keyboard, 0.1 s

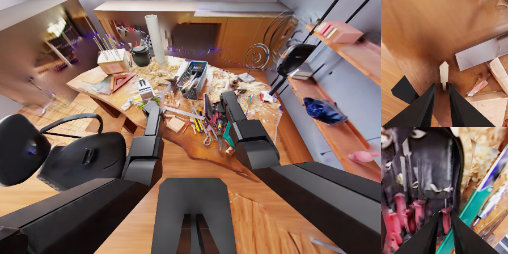R 239 568 427, 27 96 7, 96 -27 7, 21. L -201 582 350, -2 100 3, 70 -1 71, 23. Base. Camera 596, 0 87 50, 100 0 0

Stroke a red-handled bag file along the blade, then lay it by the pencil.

R> f1 s1
